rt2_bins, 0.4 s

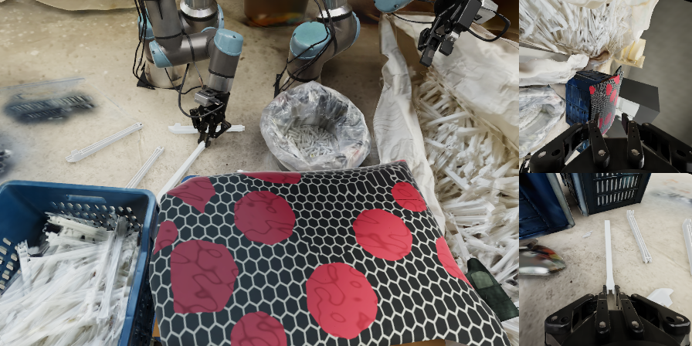R 301 -42 23, 46 -19 -87, -38 -93 0, 18. L 318 462 423, 89 -29 -36, 42 22 88, 49. Camera 924 147 842, -55 -1 -84, -11 99 6

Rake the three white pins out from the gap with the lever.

0 127 128 127 128 129 128 149 128 128 128 128 128 128 114
